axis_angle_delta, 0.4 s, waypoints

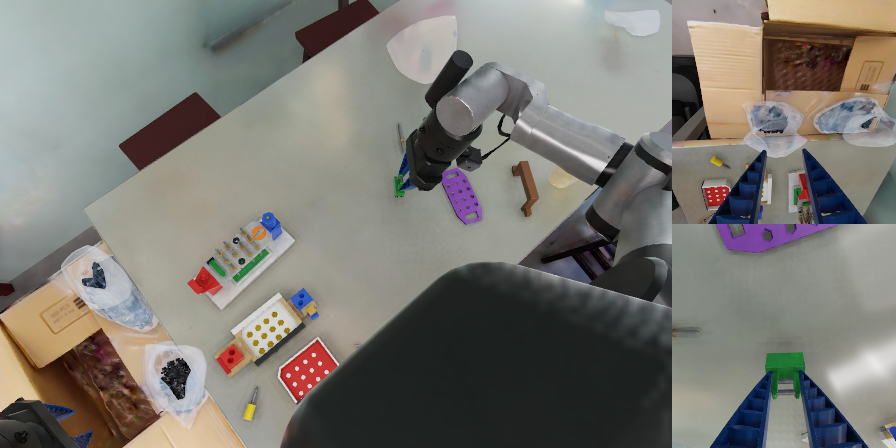R 368 -372 65, 15 21 -97, -80 60 1, 25. L 350 311 190, 15 -5 -99, 99 9 14, 35. Camera 142 -1 886, 28 -23 -93, -64 -76 0

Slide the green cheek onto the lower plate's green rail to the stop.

right position: 0.8 4.9 6.6; rotation: -0.13 -0.01 0.99 8.7; gripper: 1.3
left position: 0.0 0.0 0.0; gripper: 3.4
